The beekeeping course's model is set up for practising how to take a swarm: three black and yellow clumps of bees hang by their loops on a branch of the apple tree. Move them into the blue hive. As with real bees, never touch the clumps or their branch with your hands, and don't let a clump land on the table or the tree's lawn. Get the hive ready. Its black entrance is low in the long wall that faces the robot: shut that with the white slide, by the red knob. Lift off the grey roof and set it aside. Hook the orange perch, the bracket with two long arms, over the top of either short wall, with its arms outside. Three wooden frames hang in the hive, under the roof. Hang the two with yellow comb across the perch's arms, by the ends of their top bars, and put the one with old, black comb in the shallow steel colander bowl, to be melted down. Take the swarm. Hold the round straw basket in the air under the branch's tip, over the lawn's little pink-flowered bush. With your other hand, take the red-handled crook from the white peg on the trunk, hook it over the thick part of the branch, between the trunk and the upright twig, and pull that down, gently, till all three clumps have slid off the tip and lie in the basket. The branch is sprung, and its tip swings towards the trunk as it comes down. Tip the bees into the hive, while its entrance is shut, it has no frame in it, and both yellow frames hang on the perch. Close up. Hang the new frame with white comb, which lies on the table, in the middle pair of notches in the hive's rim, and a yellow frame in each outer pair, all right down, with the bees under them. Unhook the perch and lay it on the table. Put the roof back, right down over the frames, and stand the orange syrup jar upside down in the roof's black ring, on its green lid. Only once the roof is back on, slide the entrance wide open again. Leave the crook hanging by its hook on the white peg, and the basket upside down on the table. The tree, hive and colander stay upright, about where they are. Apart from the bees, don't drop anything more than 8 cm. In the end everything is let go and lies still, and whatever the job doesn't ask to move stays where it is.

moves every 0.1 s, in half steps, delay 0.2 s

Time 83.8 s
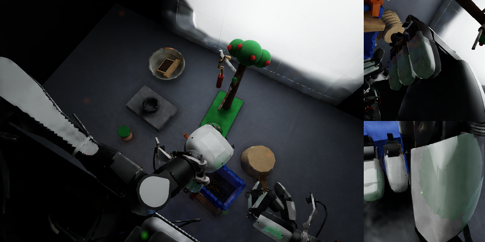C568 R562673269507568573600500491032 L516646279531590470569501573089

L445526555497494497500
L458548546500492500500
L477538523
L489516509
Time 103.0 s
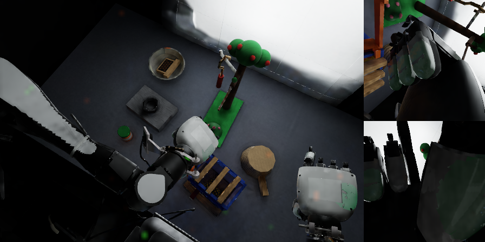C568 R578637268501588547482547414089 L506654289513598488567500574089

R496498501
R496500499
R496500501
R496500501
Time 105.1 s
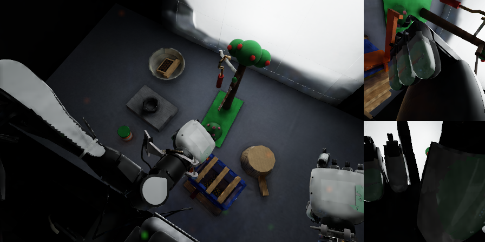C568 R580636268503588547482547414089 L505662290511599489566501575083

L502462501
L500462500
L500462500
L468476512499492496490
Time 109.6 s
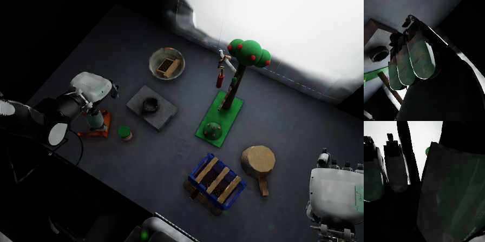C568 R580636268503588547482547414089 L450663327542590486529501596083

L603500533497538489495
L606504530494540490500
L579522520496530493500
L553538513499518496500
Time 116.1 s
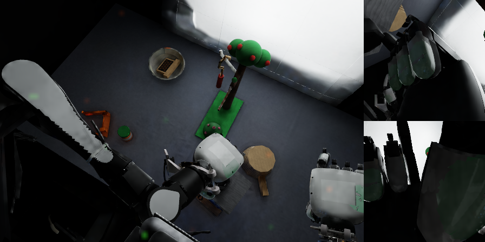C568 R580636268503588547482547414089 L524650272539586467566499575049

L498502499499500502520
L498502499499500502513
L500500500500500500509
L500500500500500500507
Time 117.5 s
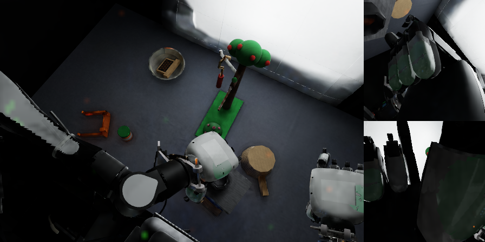C568 R580636268503588547482547414089 L514642271533582454580502559067

L315478568487546496494
L307498566483552501494
L338498575490538497495
L345500587486536490500
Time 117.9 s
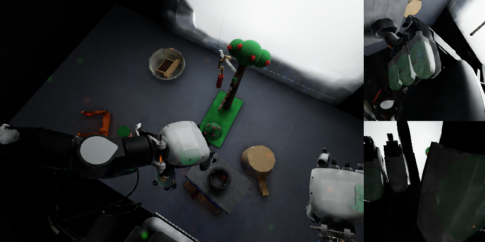C568 R580636268503588547482547414089 L499642274521580443591506541063

L371510605486534482500
L380530624489538480500
L386552632490540483500
L393572630489542487500
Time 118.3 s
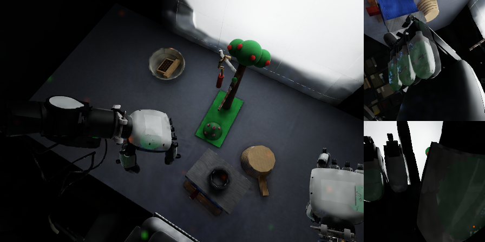C568 R580636268503588547482547414089 L477646287508574433598506518061

L401586616486544492495
L412594600485546494495
L435598567487536496500
L458600540488528497500
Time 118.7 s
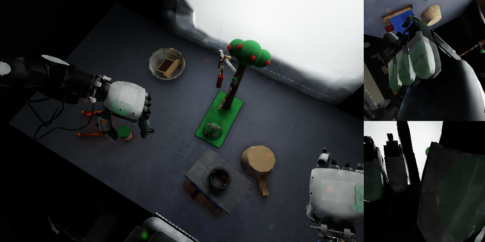C568 R580636268503588547482547414089 L462655306498571430600502499059

L484572506490514499500
L502538486492506500500
L504514485494502498500
L502504494
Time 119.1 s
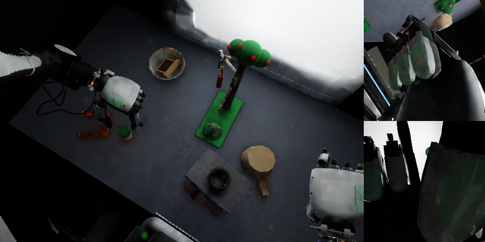C568 R580636268503588547482547414089 L457668312490568427599501487058

hold
hold
hold
L498518499
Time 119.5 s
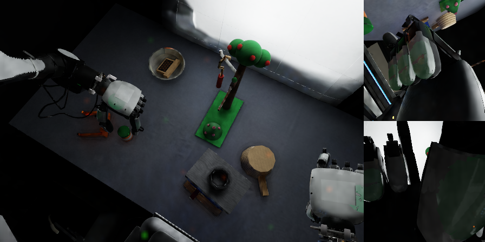C568 R580636268503588547482547414089 L457668311489567427599501486058

L499536498
L500542494
L502542492
L502538494
L502536494
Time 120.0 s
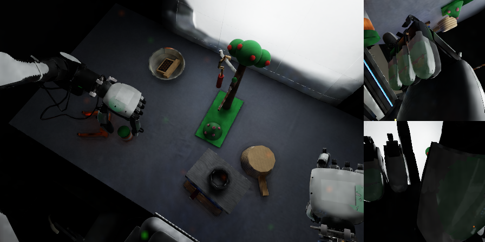C568 R580636268503588547482547414089 L456674311489568427599501486058

L502524492498500499464
L504512493498500499464
L503504497498500499476
L502502501500500500490
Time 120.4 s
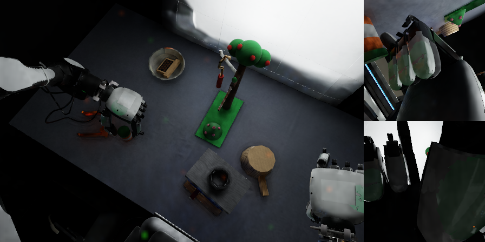C568 R580636268503588547482547414089 L456678311489567427599501486033

L502502501500500500491
L501500498500500500491
L504472499502502499490
L506442500507502498490
L526450505527508487490
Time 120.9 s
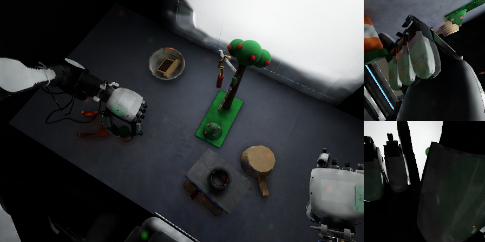C568 R580636268503588547482547414089 L456678310489568427599501486033

L542470514547514480490
L548482507550514479490
L551486498548514476490
L549490495548514478490
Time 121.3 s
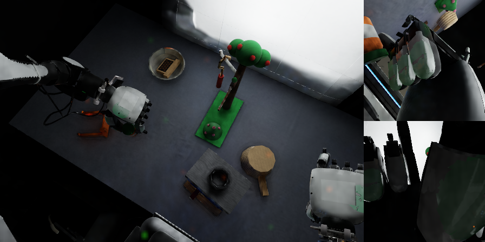C568 R580636268503588547482547414089 L464673312493586449597494476033

L549494497548514478490
L551494498548514478490
L549498495546514478490
L552500494546514478490
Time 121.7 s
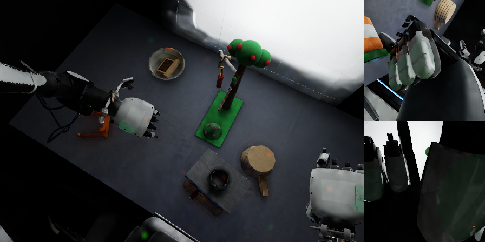C568 R580636268503588547482547414089 L475672313506599490591490459033

L550502491543514479490
L551506487543514479490
L551508487544516477490
L552510485543516479490
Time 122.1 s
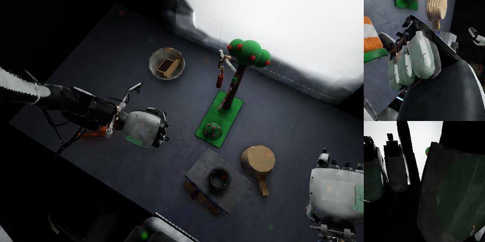C568 R580636268503588547482547414089 L485671315523594525584494446033

L552514485543516479490
L544528485532512482490
L535544485523510486490
L520536489510504494490
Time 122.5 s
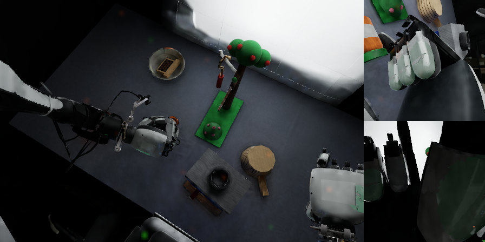C568 R580636268503588547482547414089 L493672314538580547577500436033

L510522486
L505506491
hold
hold
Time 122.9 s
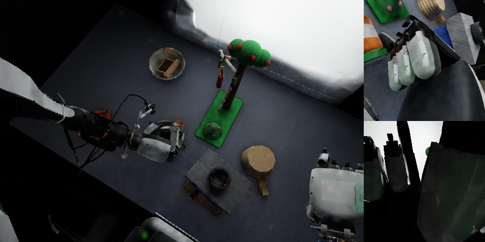C568 R580636268503588547482547414089 L496677313541577550576502435033

hold
L496504499
L495510496500498500490
L497516495
L499518496
L499518498
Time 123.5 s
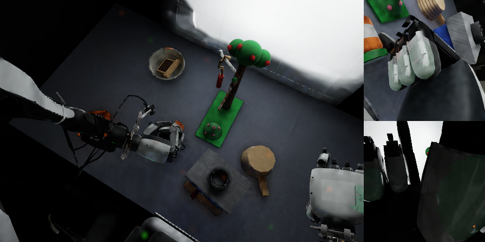C568 R580636268503588547482547414089 L495678312540577550577501436033

L499518498
L501512498
L501506498
hold
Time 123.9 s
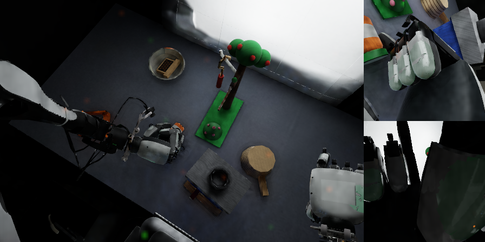C568 R580636268503588547482547414089 L495681312540577550577502436033

hold
hold
L500500500500500500525
L500500500500500500525
L500500500500500500517
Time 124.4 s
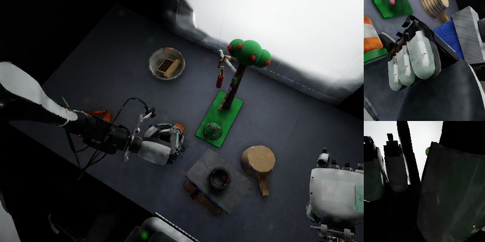C568 R580636268503588547482547414089 L495681312540577550577501436034

L500502500500500500511
L500502500500500500508
L500502500500500500506
L498500499500500500506
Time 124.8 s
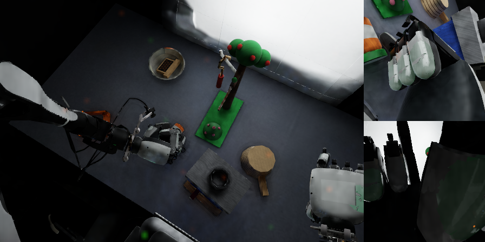C568 R580636268503588547482547414090 L495681312541577550577501436046

L500500500500500500505
L500472500500500500505
L500444500500500500505
L501434504489500509500
L501440513478500521500
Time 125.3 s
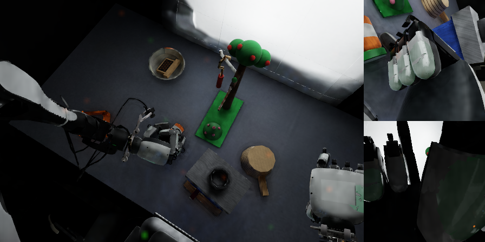C568 R580636268503588547482547414090 L495678311540578549577501436047

L502454523473500530500
L502466530470500533500
L504474530470502533500
L508478529470504533500
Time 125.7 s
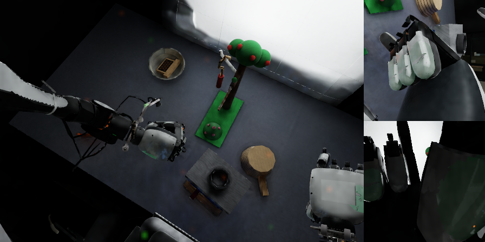C568 R580636268503588547482547414090 L495672309522595524577498437047

L511482528468504533500
L516486525469504531500
L518492516465504530500
L522498510462506531500
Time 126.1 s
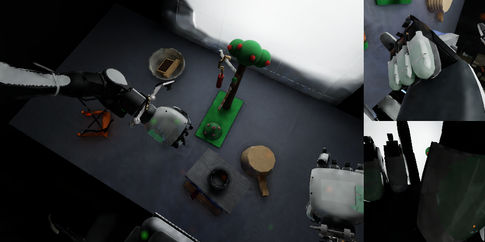C568 R580636268503588547482547414090 L494669313496600496578501438047

L523514506468506524500
L526530503476506518500
L521524493485506510500
L517514490494506500500
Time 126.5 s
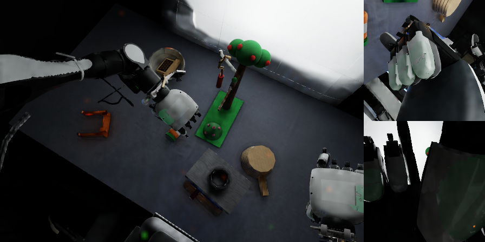C568 R580636268503588547482547414090 L495670316478594474578501437047

L511504491
L503502497
hold
hold
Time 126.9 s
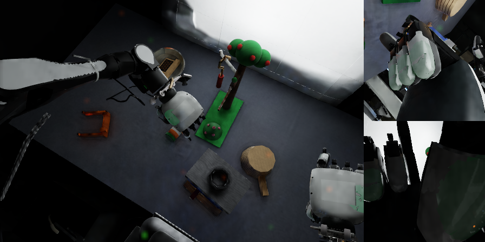C568 R580636268503588547482547414090 L498672315476593472576500435047

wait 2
L498518499502496501500
L497536497502492501500
L497542497
L497540495
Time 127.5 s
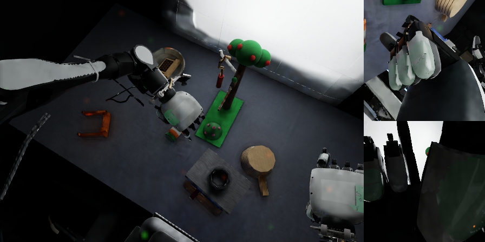C568 R580636268503588547482547414090 L497676315477593472578500437047

L504526495498500501471
L504512495498502501471
L505502495498502499481
L503500497500500500490
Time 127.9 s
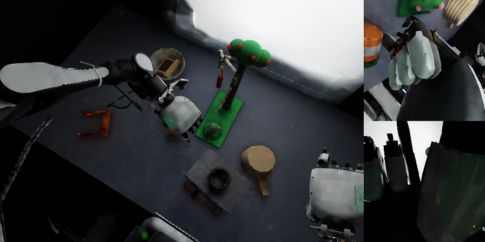C568 R580636268503588547482547414090 L497680315476593472578501437033

L502500499500500500490
L502500499500500500490
L502470499
L503442497501502498490
L516414482513508477490
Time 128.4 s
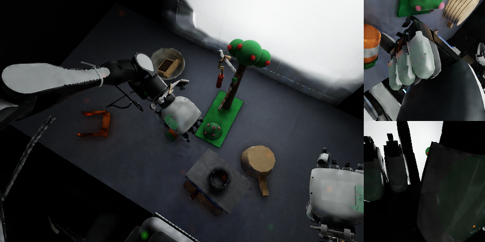C568 R580636268503588547482547414090 L497680314475593472578502437033

L521400469524514459490
L519396455525516455490
L516396457525514455490
L516400459526512453490
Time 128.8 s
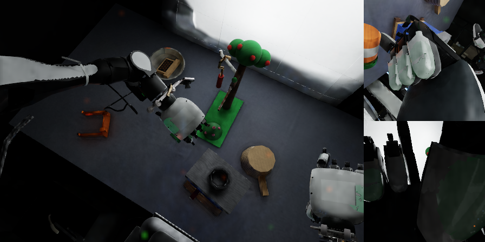C568 R580636268503588547482547414090 L503663307494599485569493428033

L516404457526514453490
L517416455525514455490
L519426455525514455490
L520444452525514455490
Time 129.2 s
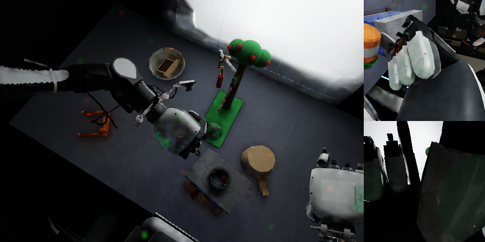C568 R580636268503588547482547414090 L509646298528596502556486418033

L522458450525516457490
L521476448522516458490
L525484447522518458490
L526498443522518460490
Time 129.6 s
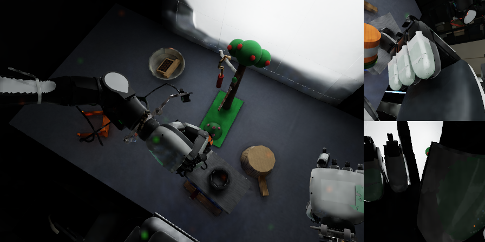C568 R580636268503588547482547414090 L515635289559579516541487410033

L532504438520520458490
L532510436520520458490
L533512434520522458490
L530526446515518469490
